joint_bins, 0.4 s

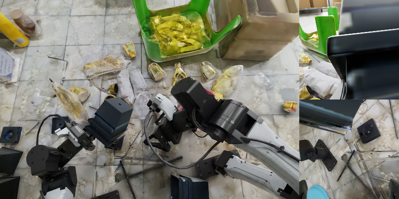R joints 32 72 72 -58 -38 10, 195 -29 257, 4 74 -67, 56 -57 -60, 90. L joints 2 66 23 36 63 5, 287 131 219, 49 -87 -6, -87 -49 2, 6. Camera 148 1 765, 28 -9 -96, -30 -95 0

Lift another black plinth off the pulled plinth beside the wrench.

111 167 171 118 108 140 246 128 129 127 132 129 126 0
